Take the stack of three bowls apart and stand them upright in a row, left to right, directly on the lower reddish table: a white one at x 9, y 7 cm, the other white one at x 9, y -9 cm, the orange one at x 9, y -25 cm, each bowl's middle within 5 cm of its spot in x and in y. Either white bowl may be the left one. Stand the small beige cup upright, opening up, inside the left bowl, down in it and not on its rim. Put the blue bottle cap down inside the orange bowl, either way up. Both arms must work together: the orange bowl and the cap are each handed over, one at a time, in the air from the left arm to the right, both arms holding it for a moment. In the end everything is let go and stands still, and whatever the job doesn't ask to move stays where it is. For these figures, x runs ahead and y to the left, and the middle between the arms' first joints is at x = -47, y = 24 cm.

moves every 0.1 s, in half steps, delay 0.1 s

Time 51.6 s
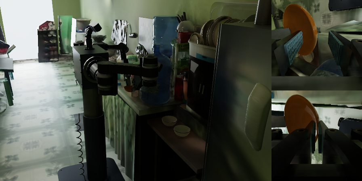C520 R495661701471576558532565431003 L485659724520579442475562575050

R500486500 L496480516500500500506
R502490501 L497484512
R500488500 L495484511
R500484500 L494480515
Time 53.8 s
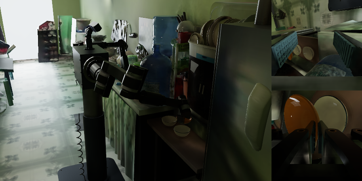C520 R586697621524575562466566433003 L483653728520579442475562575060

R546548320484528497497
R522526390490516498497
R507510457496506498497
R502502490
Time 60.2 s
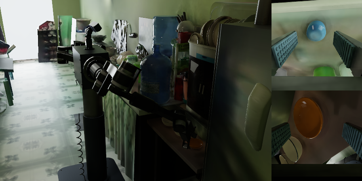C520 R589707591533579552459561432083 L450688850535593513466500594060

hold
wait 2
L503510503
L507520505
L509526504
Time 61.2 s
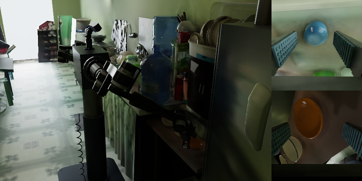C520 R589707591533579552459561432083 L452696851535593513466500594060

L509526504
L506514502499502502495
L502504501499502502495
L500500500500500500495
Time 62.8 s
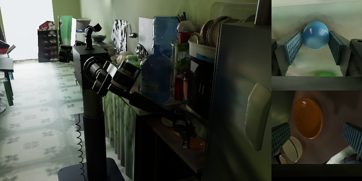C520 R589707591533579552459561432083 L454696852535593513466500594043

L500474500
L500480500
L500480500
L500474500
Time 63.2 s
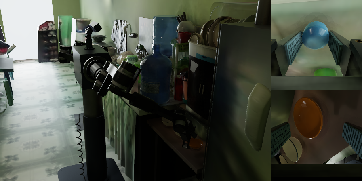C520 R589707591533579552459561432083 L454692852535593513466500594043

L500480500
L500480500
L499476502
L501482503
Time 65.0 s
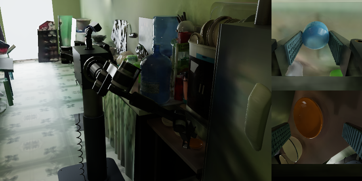C520 R589707591533579552459561432083 L461686830537592492463523590043

L536508318442492504500
L531498307436490508500
L525484300433490511500
L517468299430488516500
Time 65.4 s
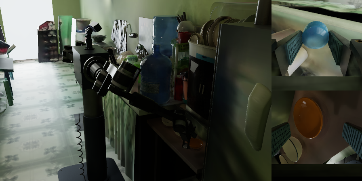C520 R589707591533579552459561432083 L469687792536582456456557569043

L513454304428486522500
L510438316426486525500
L509426334425486529500
L509418354426486532500
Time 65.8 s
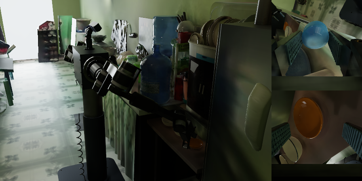C520 R589707591533579552459561432083 L472676753532554422439574527043

L511414376429486535500
L512414399432488537500
L516416420437490536500
L519424441442490534500
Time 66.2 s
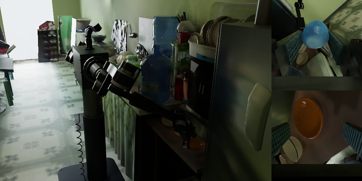C520 R589707591533579552459561432083 L475658729532518407420558484043

L520436458448492530500
L519448471456494527500
L517458481465496522500
L513472490475496518500
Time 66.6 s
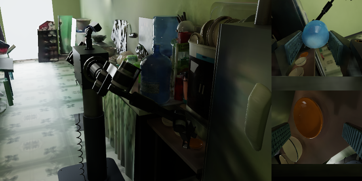C520 R589707591533579552459561432083 L479645721536491407412530463043

L507484494485498511500
L503494497494500504500
L500500500
hold
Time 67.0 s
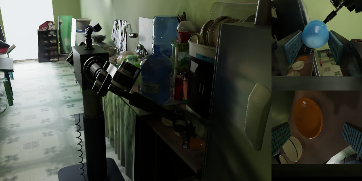C520 R589707591533579552459561432083 L480642719537485409411521460043

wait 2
R498494521502498501500
R493478579509490499500
R481454655516478498500
R457426725524466499500
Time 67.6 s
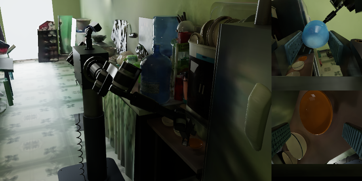C520 R588703602531577556462564433083 L480642719537485409411521460043

R426396768528456496500
R390368788530448495500
R425414673517466496500
R401406664515464495500
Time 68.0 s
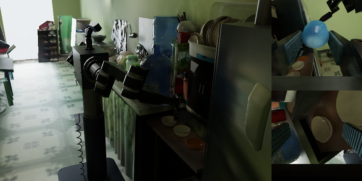C520 R572683654512564576484577438083 L480642719537485409411521460043

R337366713520448493500
R373404646514462497500
R363410620511462494500
R300384641511448489500
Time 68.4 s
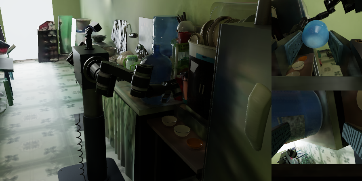C520 R546662687491555583503583445083 L480642719537485409411521460043

R253380633510438487500
R274408587506446485500
R306436553503456488500
R354460528502466490500
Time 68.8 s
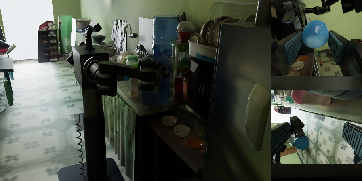C520 R496639710462553576532585457083 L480642719537485409411521460043

R415478512500480494500
R468492504499492497500
R494498500
hold
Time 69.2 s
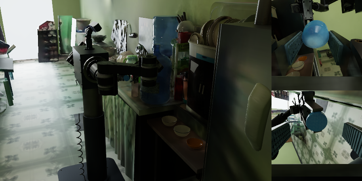C520 R485637712457554572538584461083 L480642719537485409411521460043

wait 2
R496506509500500500496
R490512518
R490516520500500500495
R490516520500500500494
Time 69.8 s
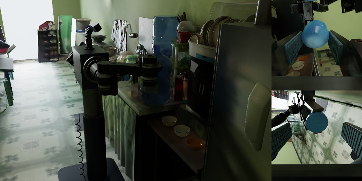C520 R484638714456554572538584461079 L480642719537485409411521460043

R489516521500500500491
R487514521500500500492
R488514519500500500491
R490514520
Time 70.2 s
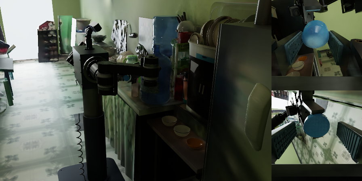C520 R482642719457554572538584461067 L480642719537485409411521460043

R495510513500500500495
R497504503500500500490
R500500500500500500490
R500500500500500500490
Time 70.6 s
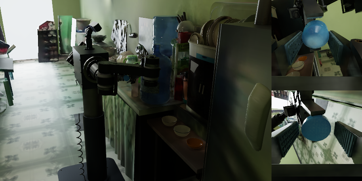C520 R481643720457554572538584461056 L480642719537485409411521460043

R500500500500500500490
R500500500500500500490
R500500500500500500490
R502500501500500500490
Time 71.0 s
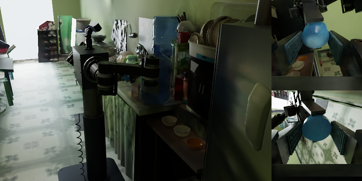C520 R481643720457554572538584461047 L480643719537485408411521460043

R500500500500500500495
R500500500500500500495
R500500500500500500495
R500500500500500500505
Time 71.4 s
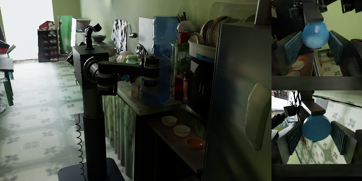C520 R481643720457554572538584461047 L480643719537485409411521460043

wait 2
L501500498500500500519
L500500500500500500519
L500498500500500500516
hold
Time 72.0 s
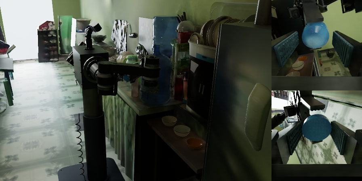C520 R481643720457554572538584461047 L480643719537485409411521460059

hold
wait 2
R502494496 L497492507
R504488495 L495484513
R504484495 L493480517
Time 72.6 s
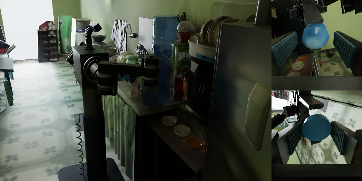C520 R481642720456554572538584461047 L480641720537485408411521460061

R503484493 L495478517
R503486493 L495478517
R505486493 L493478517
R505484493 L493480517501498498495
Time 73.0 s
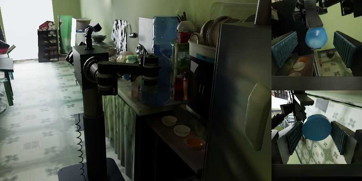C520 R482639719456554572538584461047 L478637723537485408411521460061

R505484493 L495480517501498498495
R504490495 L497488512500500500495
R503494497 L498496504500500500490
R501496498 L500500500500500500490
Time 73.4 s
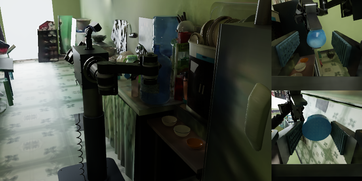C520 R483637718457554572538584461047 L477634726538485409411521460054

R501496498 L499500502500500500490
R501496498 L500500500500500500490
R501496498 L500500500500500500490
R502496496 L500500500500500500490
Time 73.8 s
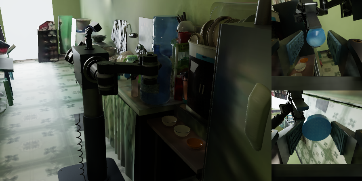C520 R483636717457554572538584461047 L477634726538485409411521460036

R501496498
hold
hold
hold
